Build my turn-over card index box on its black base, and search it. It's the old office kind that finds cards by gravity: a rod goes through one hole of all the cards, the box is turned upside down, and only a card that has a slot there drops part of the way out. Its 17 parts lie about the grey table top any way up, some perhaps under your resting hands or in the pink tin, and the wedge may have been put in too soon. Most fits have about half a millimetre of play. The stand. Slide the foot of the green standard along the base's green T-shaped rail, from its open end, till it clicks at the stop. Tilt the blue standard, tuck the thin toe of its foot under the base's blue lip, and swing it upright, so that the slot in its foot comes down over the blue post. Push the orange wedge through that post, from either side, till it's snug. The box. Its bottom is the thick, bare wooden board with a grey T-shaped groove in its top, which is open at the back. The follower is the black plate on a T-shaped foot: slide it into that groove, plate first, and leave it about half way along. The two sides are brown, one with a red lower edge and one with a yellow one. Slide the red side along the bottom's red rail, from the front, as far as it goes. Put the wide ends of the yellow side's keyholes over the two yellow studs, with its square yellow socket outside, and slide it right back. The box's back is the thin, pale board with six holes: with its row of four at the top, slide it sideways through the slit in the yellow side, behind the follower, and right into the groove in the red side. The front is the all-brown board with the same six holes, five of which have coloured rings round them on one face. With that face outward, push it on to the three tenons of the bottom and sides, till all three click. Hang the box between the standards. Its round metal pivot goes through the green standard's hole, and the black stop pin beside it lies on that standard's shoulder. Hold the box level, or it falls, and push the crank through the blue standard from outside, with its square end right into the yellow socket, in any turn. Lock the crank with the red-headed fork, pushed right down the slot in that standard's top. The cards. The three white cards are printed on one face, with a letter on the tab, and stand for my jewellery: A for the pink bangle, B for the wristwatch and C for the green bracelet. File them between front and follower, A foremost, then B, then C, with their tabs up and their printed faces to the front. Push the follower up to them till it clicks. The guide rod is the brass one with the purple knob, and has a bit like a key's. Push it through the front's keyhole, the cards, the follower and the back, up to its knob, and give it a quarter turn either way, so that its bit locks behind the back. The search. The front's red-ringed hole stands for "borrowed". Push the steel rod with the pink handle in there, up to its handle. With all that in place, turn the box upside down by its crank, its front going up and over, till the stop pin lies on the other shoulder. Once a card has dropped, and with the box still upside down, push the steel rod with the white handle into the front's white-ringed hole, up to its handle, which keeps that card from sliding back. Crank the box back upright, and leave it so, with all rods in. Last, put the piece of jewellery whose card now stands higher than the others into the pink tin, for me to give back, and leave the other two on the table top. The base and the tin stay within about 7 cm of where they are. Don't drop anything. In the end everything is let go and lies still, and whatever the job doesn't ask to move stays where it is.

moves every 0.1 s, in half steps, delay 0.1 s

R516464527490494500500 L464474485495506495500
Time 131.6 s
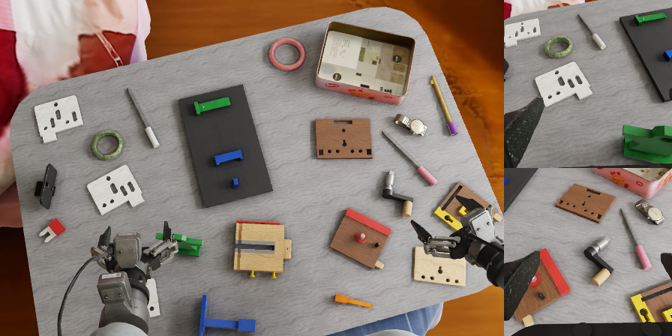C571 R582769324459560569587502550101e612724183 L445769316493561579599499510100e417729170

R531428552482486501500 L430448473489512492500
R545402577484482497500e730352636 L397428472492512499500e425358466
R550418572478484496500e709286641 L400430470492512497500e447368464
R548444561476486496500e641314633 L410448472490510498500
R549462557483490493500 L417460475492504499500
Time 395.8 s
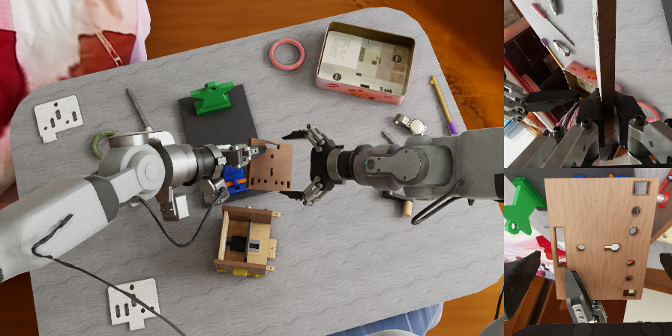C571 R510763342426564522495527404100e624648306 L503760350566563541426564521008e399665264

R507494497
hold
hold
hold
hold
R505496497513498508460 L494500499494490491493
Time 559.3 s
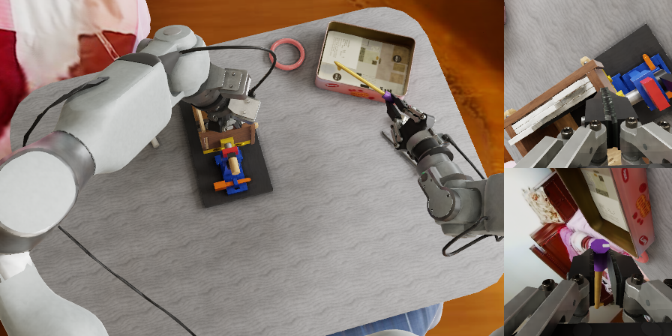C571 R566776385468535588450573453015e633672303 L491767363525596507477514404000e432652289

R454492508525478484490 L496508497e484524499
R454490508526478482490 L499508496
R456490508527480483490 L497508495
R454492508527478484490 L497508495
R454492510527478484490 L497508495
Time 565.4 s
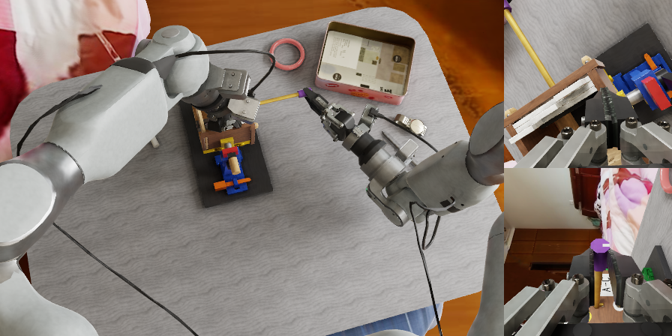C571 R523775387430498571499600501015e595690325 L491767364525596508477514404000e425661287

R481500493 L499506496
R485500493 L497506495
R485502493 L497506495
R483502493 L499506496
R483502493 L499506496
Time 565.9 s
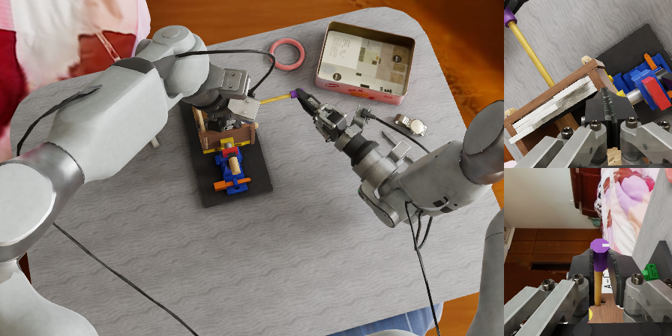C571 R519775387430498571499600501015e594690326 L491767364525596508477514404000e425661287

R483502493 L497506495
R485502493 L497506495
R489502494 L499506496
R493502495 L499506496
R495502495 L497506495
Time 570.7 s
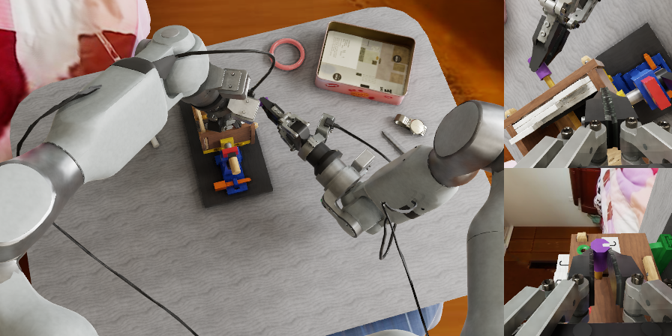C571 R501775382430499572499600501015e584693327 L491767364525596508477514404000e425661287

R483498493 L499506496
R487498494 L499506496
R485500495 L499506496
R483500495 L499506496
R487498496 L499506496
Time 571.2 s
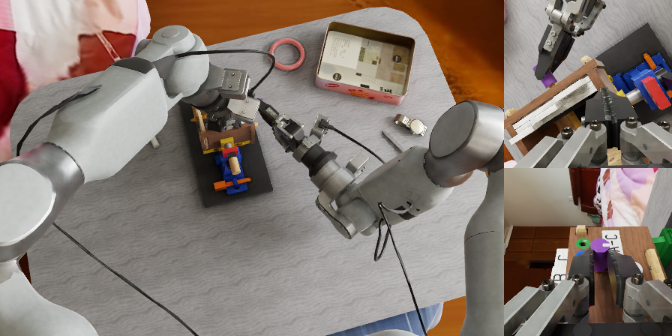C571 R498775381430499571499600501015e583693327 L491767364525596508477514404000e425661287

R494498497e507506497 L499506496
R496500497e509506497 L499506496
L499506496
L499506496
L499506496
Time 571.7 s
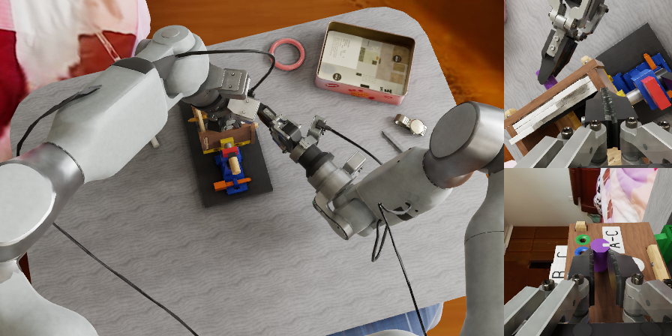C571 R497775380430499571498600501015e584693327 L491767364525596508477514404000e425661287

L499506496
L499506496
L499506496
L499506496
L499506496
L499506496
L499506496
L499506496
R498500500484500497490 L499506496
R498500500469502492490 L499506496
R498498500461502489490 L499506496
R498498498461500489490 L499506496
R498498498463500489490 L499506496
R498498498463500491490 L499506496
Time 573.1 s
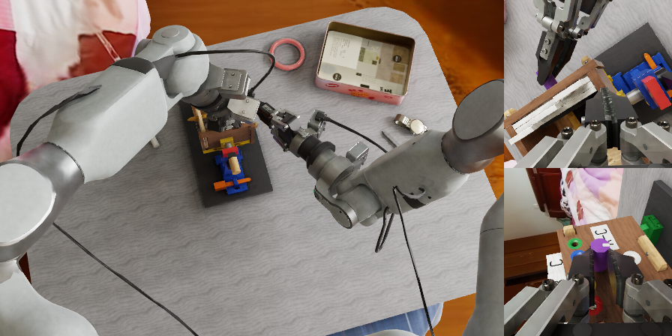C571 R497776380432524569506596473015e588678328 L490767364525596508477514404000e425661287

R498498498463500491490 L499506496
R498498498463500489490 L499506496
R498498498463500489490 L499506496
R498498498463500491490 L499506496
R498498498463500491490 L499506496
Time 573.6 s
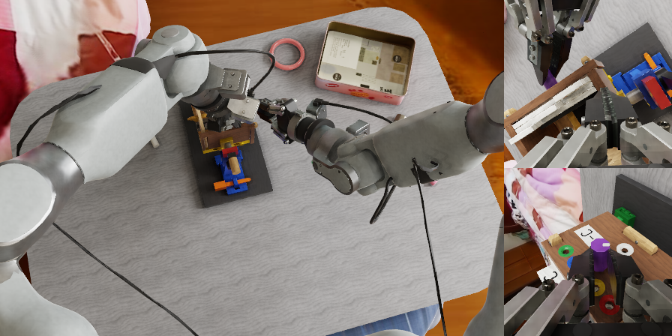C571 R497776380435549558513582445015e591661326 L490767364525596508477514404000e425661287

R498498498463500491490 L499506496
R498498500463500491490 L499506496
R498498500463500489490 L499506496
R498498500465500490490e478472496 L499506496
R498498500465500492490 L499506496
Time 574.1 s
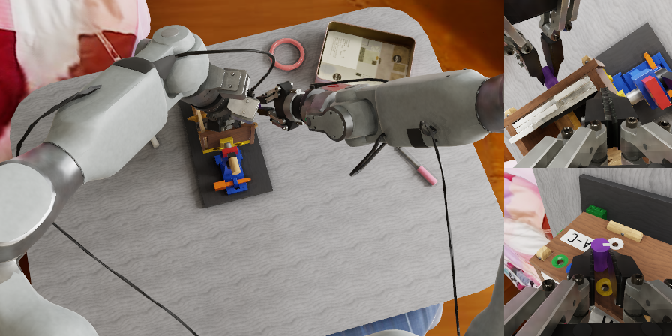C571 R498777379441573534520554418015e590651323 L490767364525596508477514404000e425661287

R498498500463500491490 L499506496
R498498500463500491490 L499506496
R498498502463500491490 L499506496
R498500502463500491490 L499506496
R498500502463500491490 L498506498
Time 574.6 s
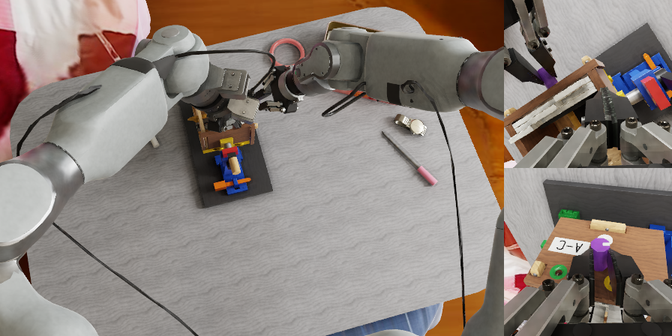C571 R498777378448585510524525406015e584649324 L491767364525596508477514404000e425661287

R498498502463500491490 L498506498
R497498504478502496490 L498506498
R497500506 L498506498
L498506498
L498506498
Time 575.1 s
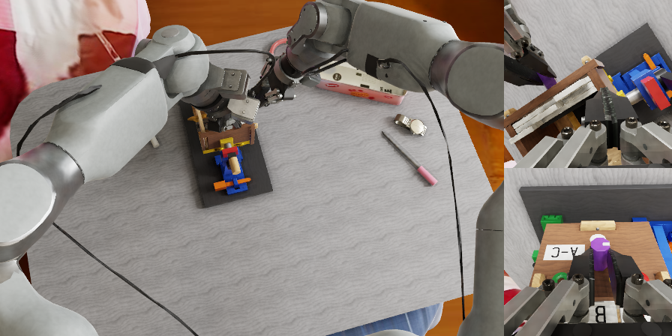C571 R498777378453588490525502403015e577655327 L491767364525596508477514404000e425661287

L499506496
L499506496
L498506498
L498506498
L499506496
L499506496
L498506498
L498506498
L499506496
R500498500502500500514 L499506496
R500498500502500500512 L498506498
R502498500502500500509 L499506496
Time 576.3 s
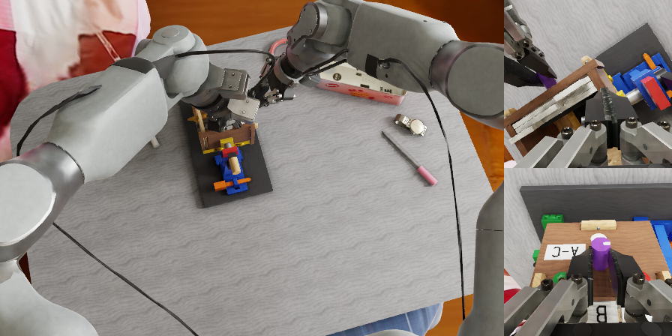C571 R497777378453588490524502403020e577655327 L491767364525596508477514404000e425661287

R504500499 L499506496
R520474502 L498506498
R534448504 L498506498
R527460509 L499506496
R512490500 L497506495
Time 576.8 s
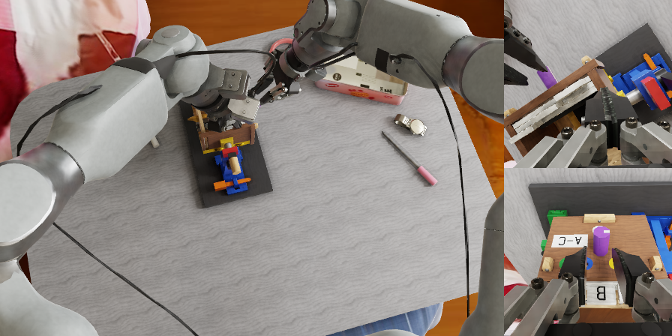C571 R500771379452587491524503403025e579652326 L491767364525596508477514404000e425661287

R508506491 L497506495
R507504495 L499506496
R507504497 L499506496
R507504497 L498506498
R507504497 L496506497
R507504497 L497506495
R507504497 L499506496
R505502497 L499506496
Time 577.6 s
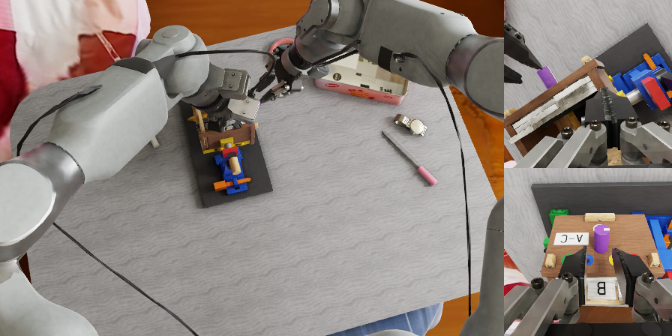C571 R501769379452587491524503403025e580650325 L491767364525596508477514404000e425661287

R504502499 L499506496
L496506497
L496506497
L499506496
R530500491498508500500 L499506496
R556502480498518500500 L496506497
R570502474498522500500 L497506495
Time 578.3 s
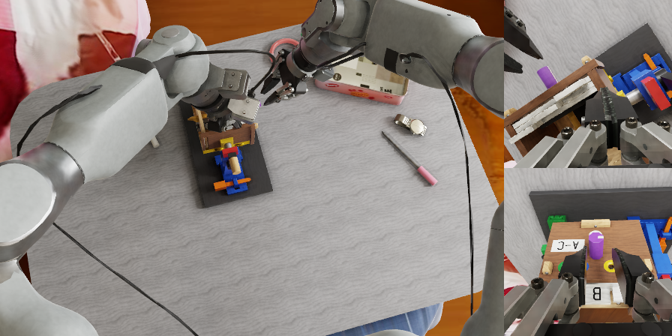C571 R505770379452588493520503402025e583649324 L491767364525596508477514404000e425661287

R537500474498510500500 L499506496
R537502476500510500500 L499506496
R551502477500518500500 L496506497
R570506470498522500500 L496506497
R539504476498512502500 L499506496
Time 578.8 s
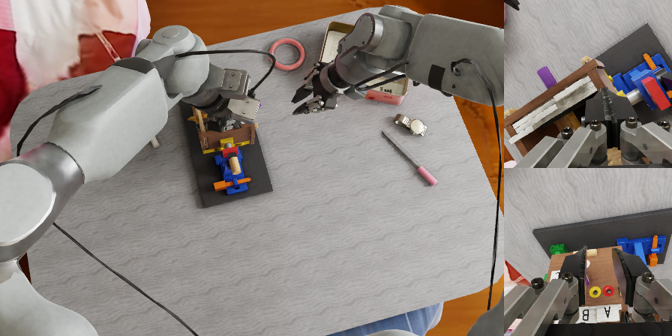C571 R520771374452588500504503400025e598645319 L491767364525596508477514404000e425661287

R537504476498510502500 L499506496
R551506477500516500500 L496506497
R568510471498522500500 L496506497
R536504478498512502500 L499506496
R536506480500512500500 L499506496
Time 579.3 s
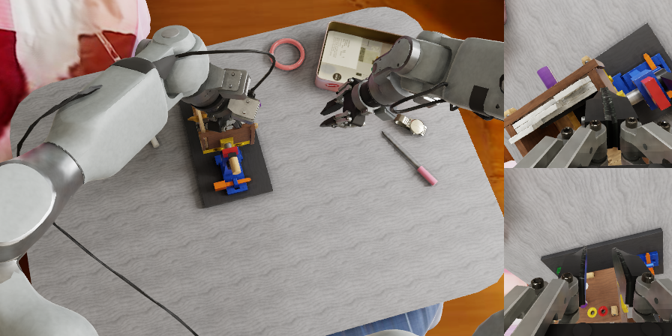C571 R533773368453588506490502400025e610643313 L491767364525596508477514404000e425661287

R551508478500518500500 L496506497
R566514469498520500500 L497506495
R538506480498512500500 L499506496
R536506480498512502500 L499506496
R552510481500518502500 L496506497
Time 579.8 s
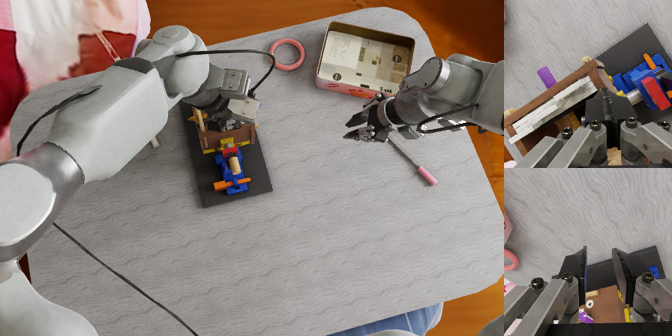C571 R545775364454588512477501403025e621644306 L491767364525596508477514404000e425661287

R568518471498522500500 L496506497
R536508480500512500500 L499506496
R535506484500512500500 L499506496
R552512481500516500500 L497506495
R566518473498520500500 L497506495
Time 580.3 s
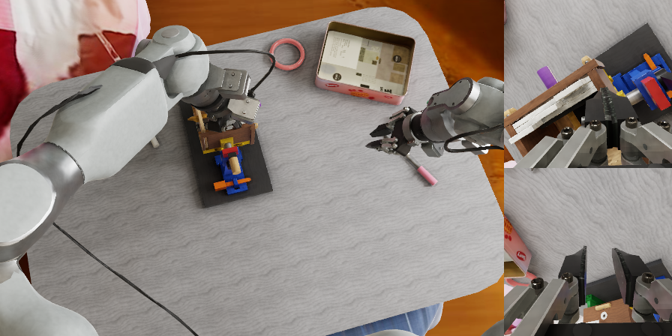C571 R556778360456588518464501407025e630645299 L491767364525596508477514404000e425661287

R538510482500512500500 L499506496
R535508484500512500500 L499506496
R550512480500518500500 L496506497
R566520473500522500500 L496506497
R537510484500512502500 L499506496
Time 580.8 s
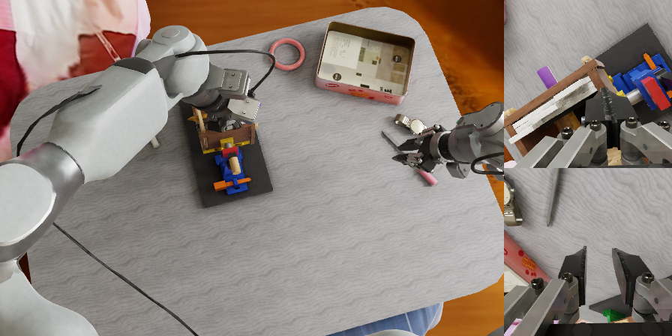C571 R572783354460588525449501414025e640649288 L491767364525596508477514404000e425661287

R535510484500512502500e514500476 L499506496
R551512485500518500500e515496470 L496506497
R566522471498522500500 L497506495
R537510484500512500500 L499506496
R533510486500510500500 L499506496
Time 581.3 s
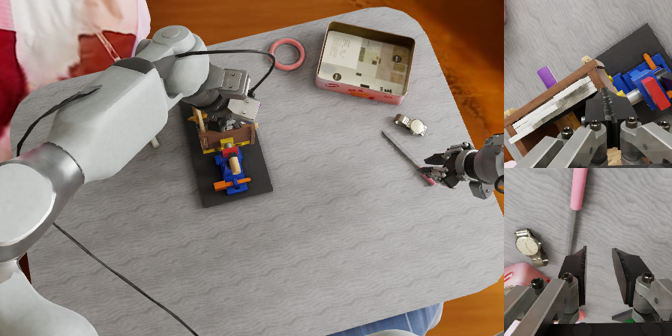C571 R585787349464588530437500422025e645650280 L491767364525596508477514404000e425661287

R537508488500514500500 L496506497
R542514483498514500500 L496506497
R532508489500510500500 L499506496
R528506493500508500500 L499506496
R517510497 L496506497
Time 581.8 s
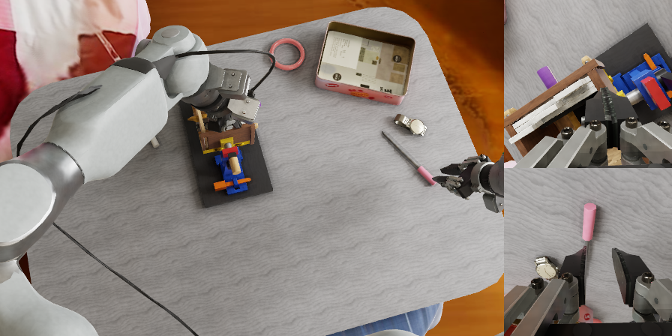C571 R593790346466588533430500429025e646648277 L491767364525596508477514404000e425661287

R510514502500504498500 L497506495
R506514503 L499506496
R504510503500504500500 L499506496
R506510503 L496506497
R506510503 L496506497
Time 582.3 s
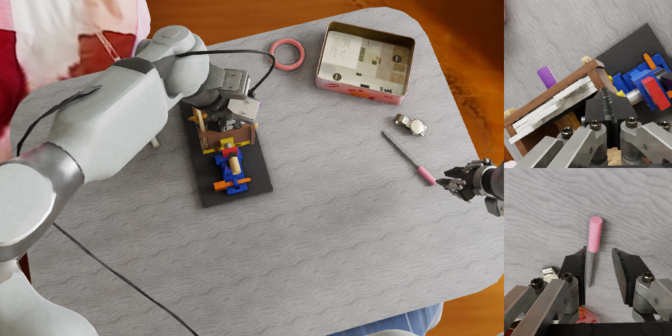C571 R595793346468589534427500431025e647650277 L491767364525596508477514404000e425661287

R506510503500502500500 L499506496
R504506503 L499506496
R502502502 L496506497
R501500504 L497506495
L499506496
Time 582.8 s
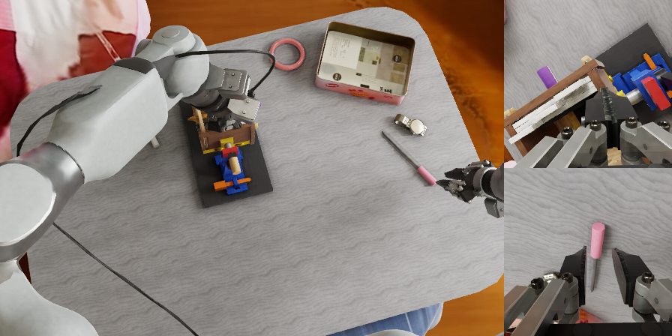C571 R596794346468589534427500432025e648652277 L491767364525596508477514404000e425661287

L499506496
L496506497
L496506497
L499506496
L499506496
L497506495
L496506497
L499506496
L499506496
L496506497
R493516505502504498500 L496506497
R488528510502506498500 L499506496
R483526505500506500500 L499506496
R490518510 L496506497
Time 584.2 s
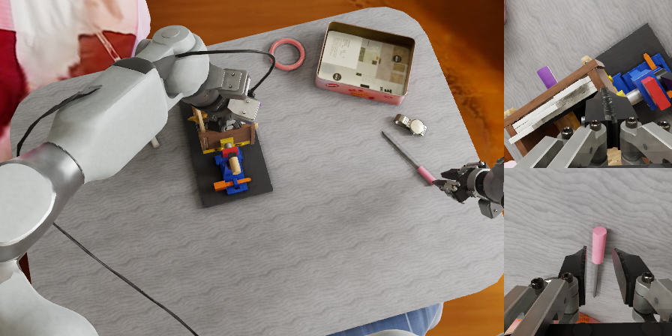C571 R595798347470589535425501434025e650658276 L491767364525596508477514404000e425661287

R490516508 L497506495
R495514507 L499506496
R495510507 L499506496
R495510507 L497506495
R495506503 L496506497
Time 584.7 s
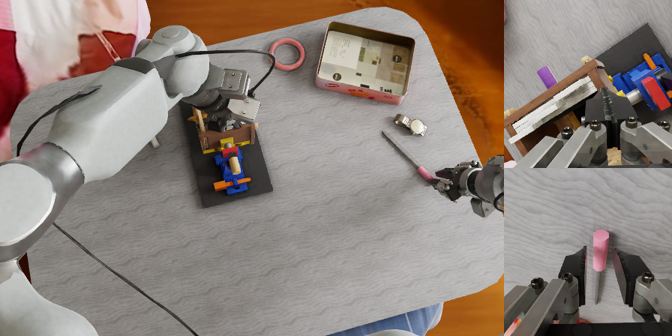C571 R594802349471589536424502435026e653670271 L491767364525596508477514404000e425661287

R495506503 L499506496
R495508505 L499506496
R493508505 L496506497
R492500509 L496506497
R497498504 L499506496
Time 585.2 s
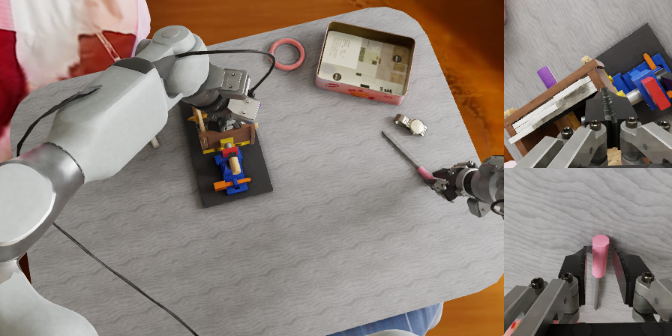C571 R593804350471589536424502435025e656684262 L491767364525596508477514404000e425661287

L499506496
L497506495
L496506497
L499506496
L499506496
L496506497
L496506497
L499506496
L499506496
L497506495
L496506497
R500500500500500500475 L499506496
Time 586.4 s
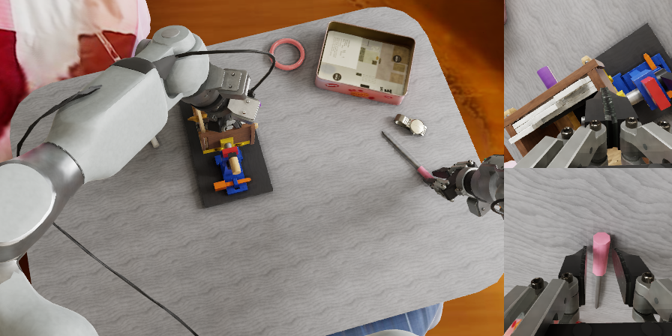C571 R593804350471589536424502435025e656684262 L491767364525596508477514404000e425661287

R500500500500500500475 L499506496
R500500500500500500485 L496506497
R500500500500500500489 L497506495
R500500500500500500489 L499506496
R500500500500500500489 L499506496
L496506497
L496506497
L499506496
L499506496
L497506495
L497506495
L499506496
L499506496
L496506497
L496506497
L499506496
L499506496
L497506495
R500480500 L497506495
R500458500 L499506496
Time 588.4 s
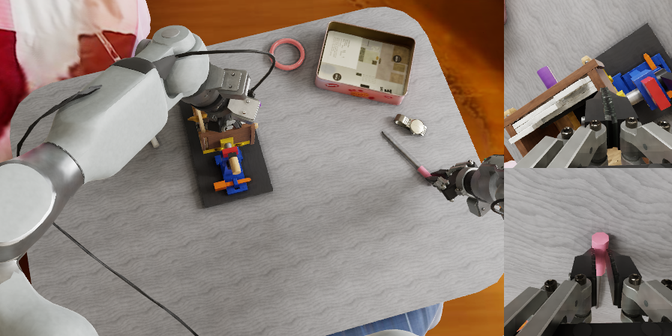C571 R593803350471589536424502435013e656684262 L491767364525596508477514404000e425661287

R484442507506492499490 L499506496
R471434515513486498490e504512468 L496506497
R457444523519480497490e502490498 L496506497
R451460526523474496490 L499506496
R451472522521472494490 L499506496
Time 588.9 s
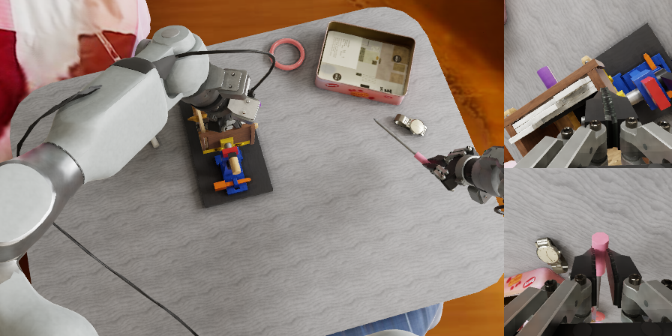C571 R587790354468585542433511427013e657685257 L491767364525596508477514404000e425661287

R451470524521474496490 L497506495
R451472524521474496490 L497506495
R451474522521474494490 L499506496
R451474524523472494490 L499506496
R449474522521472494490 L496506497
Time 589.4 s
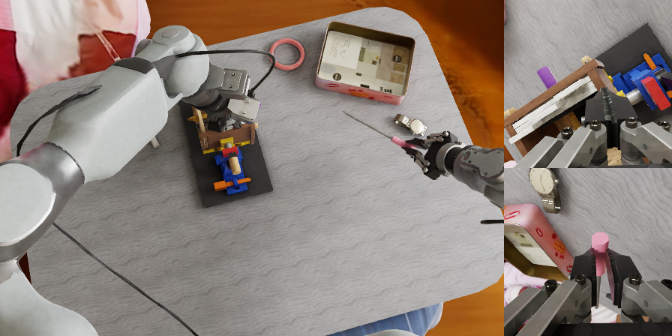C571 R575783360462578549451528418013e656680263 L491767364525596508477514404000e425661287

R453478522521474494490 L496506497
R451476524521474494490 L499506496
R453480522521474494490 L499506496
R452478528523474494490 L496506497
R455484526521474494490 L497506495
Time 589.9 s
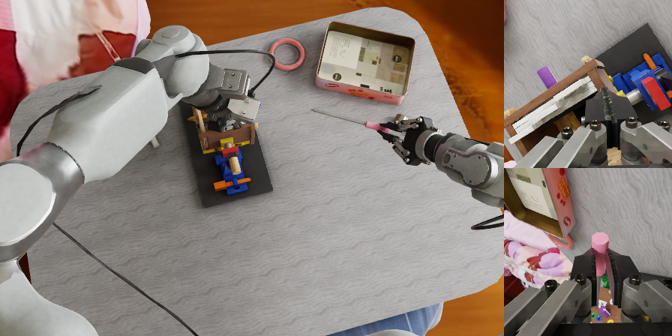C571 R561775366452569554474548416013e652672274 L491767364525596508477514404000e425661287

R453486526521474494490 L499506496
R452486530521474494490 L499506496
R452486530521474494490 L496506497
R452488532523474494490 L496506497
R454492530521476494490 L499506496
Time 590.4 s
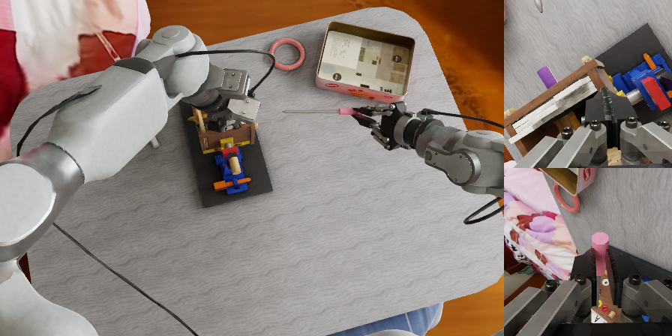C571 R547770373442560554497565424013e644665288 L491767364525596508477514404000e425661287

R474498520513486496490 L499506496
R478500519511488496490e467482537 L496506497
R474502518513486496490e458478543 L497506495
R474500518511488496490 L499506496
R485506514509492497490 L499506496
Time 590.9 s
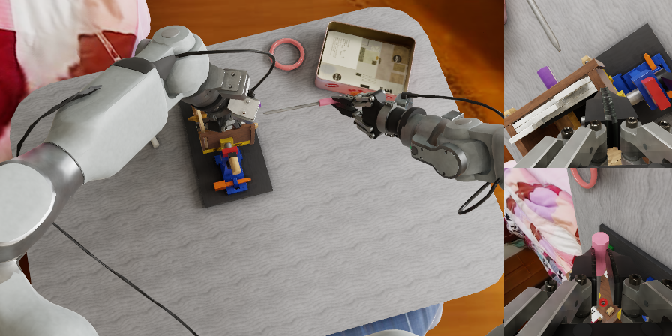C571 R537769379434555552512576436013e634660300 L491767364525596508477514404000e425661287

R492502509506494499490 L496506497
R497508504e471482523 L496506497
R493508503e465478528 L499506496
R494512501 L499506496
R497510504 L496506497
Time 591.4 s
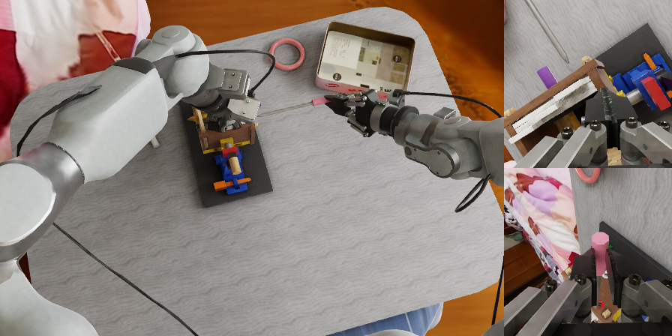C571 R534771380433553551515577438013e628658306 L491767364525596508477514404000e425661287

R496510501502500498490 L497506495
R493508503e472488521 L499506496
R493506503e468484521 L499506496
R502504502 L497506495
R505500505 L496506497
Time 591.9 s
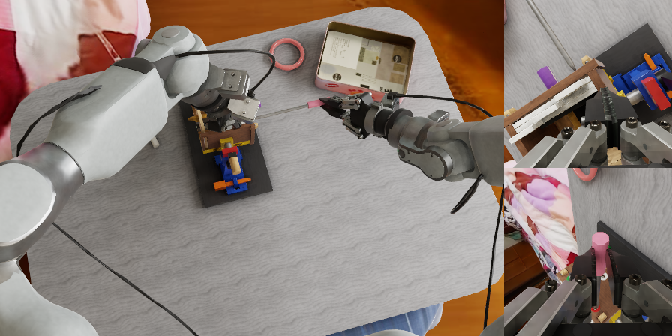C571 R532773379433553551515578439013e623657310 L491767364525596508477514404000e425661287

R503498505 L499506496
R501498504 L499506496
R501498504 L496506497
L496506497
L499506496
L499506496
L496506497
L496506497
L499506496
L499506496
L497506495
R498500500 L497506495
R496500499 L499506496
R492500497 L499506496
R491500496498500502490e480490511 L497506495
R485502493e475488514 L496506497
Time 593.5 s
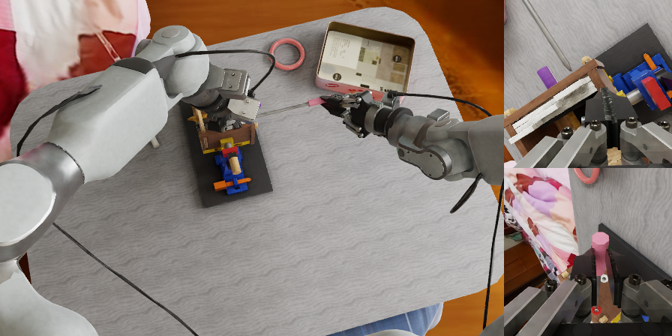C571 R532773380433553552515578440013e622656310 L491767364525596508477514404000e425661287

R485502493 L499506496
R487502494 L499506496
R485500493 L496506497
R487500494 L496506497
R487498494e482492509 L499506496
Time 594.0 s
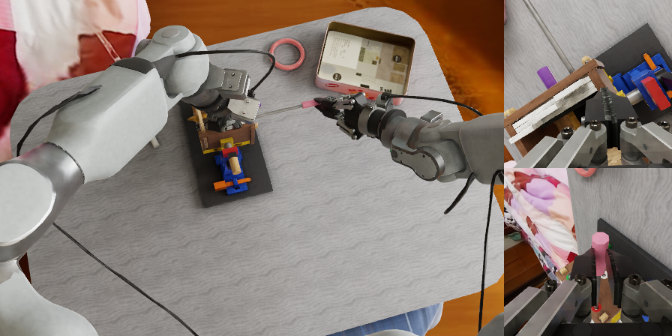C571 R529773379433554551515578439013e618655313 L491767364525596508477514404000e425661287

R487500496e480492511 L499506496
R489500496 L497506495
R494500497 L497506495
R496500497 L499506496
L499506496
